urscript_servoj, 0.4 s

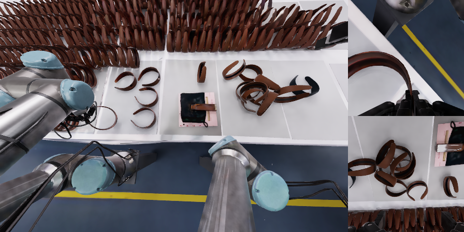R joints 45 -126 110 -95 -71 -41, 374 -368 431, 48 -1 -88, 1 100 0, 87. L joints 89 -107 135 -95 -79 -51, 218 480 123, -38 19 -91, -66 63 41, 5. Camera 107 6 644, 29 5 -95, 7 -100 -3
servoj([0.7771, -2.2070, 1.9283, -1.6628, -1.2349, -0.7202]) # right
rq_move(1) # right
servoj([1.5579, -1.8589, 2.3488, -1.6632, -1.3834, -0.8835]) # left
rq_move(240) # left

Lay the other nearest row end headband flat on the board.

servoj([1.7739, -1.6004, 2.2519, -1.6916, -1.6073, -0.5102]) # left
rq_move(255) # left
